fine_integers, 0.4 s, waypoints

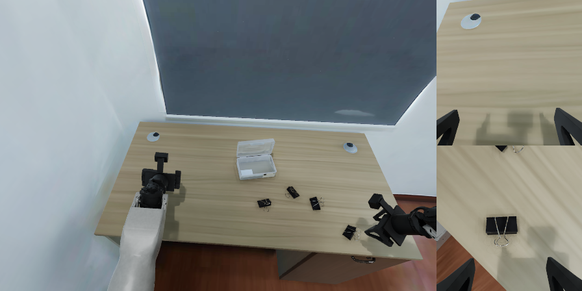R 408 -458 110, 29 23 -93, 67 -74 3, 65. L 607 272 125, 80 6 -60, -2 -99 -13, 89. Base. Camera 158 62 841, 63 0 -77, 0 -100 0
40805,-45836,10992,-27801,-10884,-5375,6516,60716,27156,12528,-27128,1155,-13533,8918,0,0,0

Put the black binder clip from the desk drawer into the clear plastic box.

40194,-46307,9824,-27608,-11181,-4891,6687,60717,27194,12534,-27134,1172,-13535,8917,-31,-36,4
